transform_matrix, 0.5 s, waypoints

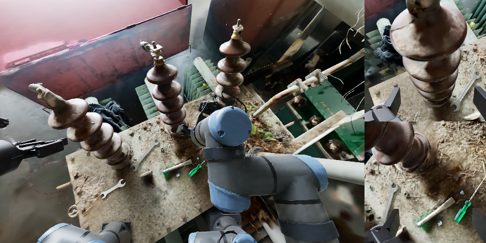R 408 -104 316, 22 13 -97, -33 -92 -20, 88. L 373 342 436, 51 -1 -86, 2 -100 2, 87. Camera 250 -44 857, 39 -3 -92, -3 -100 2
right matrix: 0.920 -0.328 0.216 0.408 -0.360 -0.924 0.129 -0.104 0.157 -0.196 -0.968 0.316; gripper: 0.088
left matrix: 0.860 0.016 0.511 0.373 0.023 -1.000 -0.007 0.342 0.510 0.018 -0.860 0.436; gripper: 0.087

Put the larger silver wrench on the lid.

right matrix: 0.853 -0.518 0.063 0.432 -0.522 -0.849 0.081 0.043 0.012 -0.102 -0.995 0.181
